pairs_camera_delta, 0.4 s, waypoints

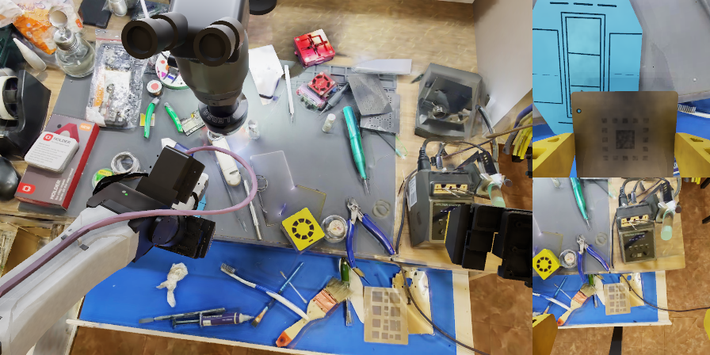R 264 60 459, 6 -9 99, 99 11 -5, 94. L -146 92 730, 3 19 98, 96 28 -8, 64. Camera 761, 0 -38 -93

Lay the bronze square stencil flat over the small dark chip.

R: position x=+0 y=+0 z=+0 grip=+1 | L: position x=-20 y=-10 z=-11 rotation rx=+2.9 ry=+3.1 rz=+0.7 grip=-6
